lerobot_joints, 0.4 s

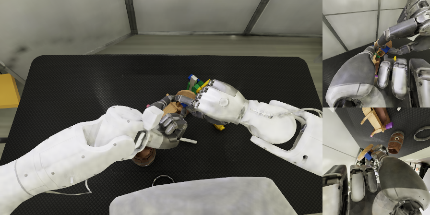R joints 83 -56 -4 110 -129 -16 1, 447 -11 232, 41 53 -74, -42 -60 -67, 14, tips -37 -86 195, -35 -104 195, -18 -77 99, 1 -78 93, 19 -85 82. L joints 61 -49 19 115 95 -40 12, 452 0 219, 78 -63 -1, -45 -55 -70, 30, tips -47 79 196, -45 116 197, -21 74 101, -1 77 95, 18 83 84. Camera 176 52 786, 42 0 -91, 1 -100 0
{"right_j1.pos": 82.6, "right_j2.pos": -55.9, "right_j3.pos": -4.0, "right_j4.pos": 109.5, "right_j5.pos": -128.7, "right_j6.pos": -16.3, "right_j7.pos": 1.3, "right_grip.pos": 14, "right_thumb_x.pos": -36.8, "right_thumb_y.pos": -86.1, "right_thumb_z.pos": 194.9, "right_index_x.pos": -34.5, "right_index_y.pos": -104.2, "right_index_z.pos": 194.7, "right_middle_x.pos": -18.5, "right_middle_y.pos": -76.9, "right_middle_z.pos": 99.2, "right_ring_x.pos": 1.3, "right_ring_y.pos": -78.3, "right_ring_z.pos": 93.2, "right_little_x.pos": 19.1, "right_little_y.pos": -84.8, "right_little_z.pos": 82.0, "left_j1.pos": 61.3, "left_j2.pos": -48.7, "left_j3.pos": 18.8, "left_j4.pos": 114.6, "left_j5.pos": 94.7, "left_j6.pos": -40.3, "left_j7.pos": 11.8, "left_grip.pos": 31, "left_thumb_x.pos": -47.4, "left_thumb_y.pos": 78.6, "left_thumb_z.pos": 196.5, "left_index_x.pos": -45.4, "left_index_y.pos": 115.8, "left_index_z.pos": 197.3, "left_middle_x.pos": -21.0, "left_middle_y.pos": 74.2, "left_middle_z.pos": 101.4, "left_ring_x.pos": -1.0, "left_ring_y.pos": 76.8, "left_ring_z.pos": 94.7, "left_little_x.pos": 17.6, "left_little_y.pos": 82.9, "left_little_z.pos": 83.7}

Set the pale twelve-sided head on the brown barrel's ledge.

{"right_j1.pos": 82.6, "right_j2.pos": -55.9, "right_j3.pos": -4.0, "right_j4.pos": 109.5, "right_j5.pos": -128.7, "right_j6.pos": -16.3, "right_j7.pos": 1.3, "right_grip.pos": 0, "right_thumb_x.pos": -36.9, "right_thumb_y.pos": -85.9, "right_thumb_z.pos": 195.0, "right_index_x.pos": -34.5, "right_index_y.pos": -104.2, "right_index_z.pos": 194.7, "right_middle_x.pos": -18.5, "right_middle_y.pos": -76.9, "right_middle_z.pos": 99.2, "right_ring_x.pos": 1.3, "right_ring_y.pos": -78.3, "right_ring_z.pos": 93.2, "right_little_x.pos": 19.1, "right_little_y.pos": -84.8, "right_little_z.pos": 82.0, "left_j1.pos": 61.7, "left_j2.pos": -52.6, "left_j3.pos": 17.4, "left_j4.pos": 118.5, "left_j5.pos": 95.8, "left_j6.pos": -38.6, "left_j7.pos": 12.5, "left_grip.pos": 41, "left_thumb_x.pos": -48.3, "left_thumb_y.pos": 77.1, "left_thumb_z.pos": 197.0, "left_index_x.pos": -46.2, "left_index_y.pos": 117.8, "left_index_z.pos": 197.9, "left_middle_x.pos": -21.0, "left_middle_y.pos": 74.2, "left_middle_z.pos": 101.4, "left_ring_x.pos": -1.0, "left_ring_y.pos": 76.8, "left_ring_z.pos": 94.7, "left_little_x.pos": 17.5, "left_little_y.pos": 83.1, "left_little_z.pos": 83.5}
